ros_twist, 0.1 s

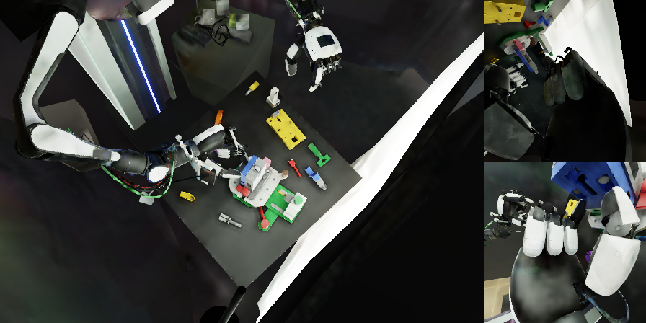R 475 -58 112, 72 18 -68, 21 -98 -4, 24, tips 37 98 69, 39 48 74, 22 74 5, 36 74 -9, 47 74 -25. L 419 240 146, 8 -88 -46, 98 -2 21, 59, tips 43 -115 77, 41 -30 81, 28 -73 16, 41 -70 3, 56 -67 -11. Camera 691 -271 1244, -19 19 -96, 70 71 0

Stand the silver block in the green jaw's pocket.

right_twist: {linear: {x: 0.000, y: 0.000, z: 0.000}, angular: {x: 0.00, y: 0.00, z: 0.00}}
right_gripper: {position: 0.049}
right_thumb: {thumb_x: 0.000, thumb_y: 0.000, thumb_z: 0.000}
right_index: {index_x: 0.000, index_y: 0.000, index_z: 0.000}
right_middle: {middle_x: 0.000, middle_y: 0.000, middle_z: 0.000}
right_ring: {ring_x: 0.000, ring_y: 0.000, ring_z: 0.000}
right_little: {little_x: 0.000, little_y: 0.000, little_z: 0.000}
left_twist: {linear: {x: 0.000, y: 0.000, z: 0.000}, angular: {x: 0.00, y: 0.00, z: 0.00}}
left_gripper: {position: 0.062}
left_thumb: {thumb_x: 0.000, thumb_y: 0.000, thumb_z: 0.000}
left_index: {index_x: 0.000, index_y: 0.000, index_z: 0.000}
left_middle: {middle_x: 0.000, middle_y: 0.000, middle_z: 0.000}
left_ring: {ring_x: 0.000, ring_y: 0.000, ring_z: 0.000}
left_little: {little_x: 0.000, little_y: 0.000, little_z: 0.000}
